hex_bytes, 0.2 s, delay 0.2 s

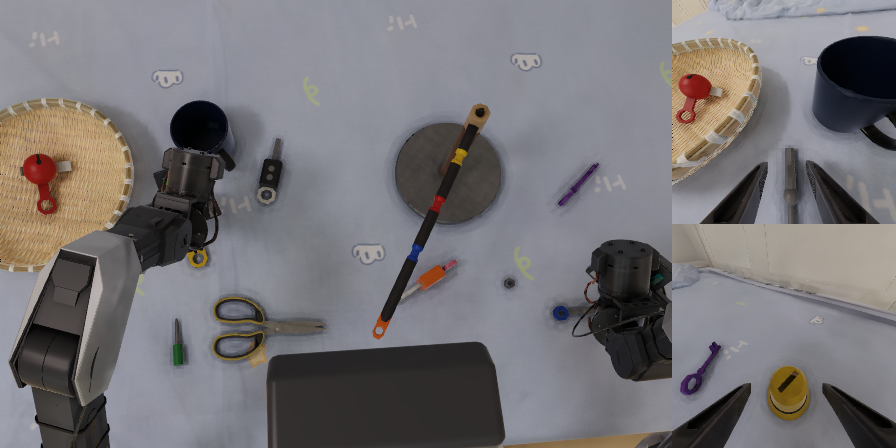R 443 931 156, 51 70 49, 69 1 -73, 71. L -247 945 260, -31 85 42, 91 14 39, 37. Camera 1002, 0 97 23, 100 0 0

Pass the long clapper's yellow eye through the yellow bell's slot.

7EA8088667E981A7ED3E77F08088618008008009E2
